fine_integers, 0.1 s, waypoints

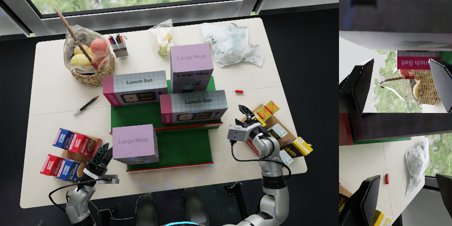R 394 -262 179, 82 24 -52, 55 -4 84, 62. L 305 206 214, 83 -56 0, -1 -1 -100, 62. Camera 177 5 926, 31 -1 -95, -9 -100 -1
39419,-26207,17859,16016,17504,11329,6225,30512,20608,21369,-8832,16258,-16429,6215

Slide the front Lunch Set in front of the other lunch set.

40083,-26631,17306,16082,17441,11113,6184,30521,20629,21419,-8880,16275,-16399,6174
